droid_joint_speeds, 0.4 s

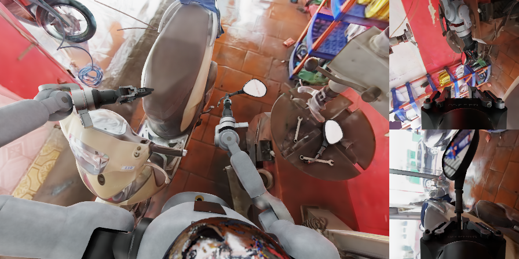R joints -55 80 -5 91 94 28 27, 644 -73 92, 95 3 -31, -30 -13 -94, 9. L joints 76 39 -2 -109 30 -25 -48, 457 244 358, 47 -81 -35, 14 46 -88, 34. Camera 95 34 962, 36 4 -93, 12 -99 0

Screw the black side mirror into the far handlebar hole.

[-0.06, -0.05, -0.11, -0.02, 0.24, -0.20, -0.56, 1.00, -0.05, 0.00, 0.02, 0.00, 0.12, -0.04, -0.10, 0.67]
